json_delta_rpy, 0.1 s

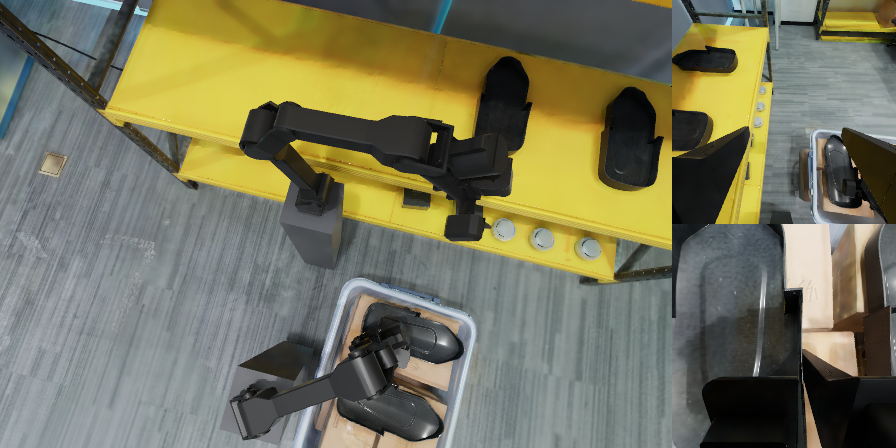R 314 -81 -179, 47 -6 -88, -8 -100 3, 1. L 354 255 332, 75 0 -66, 2 -100 2, 85. Camera 127 -5 1003, -6 22 -97, 97 24 0

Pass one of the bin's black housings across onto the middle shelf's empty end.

{"right": {"position": {"x": 0.1, "y": 0.3, "z": 21.0}, "rotation": {"roll": 0.0, "pitch": 0.0, "yaw": 0.2}, "grip": 0.00}}
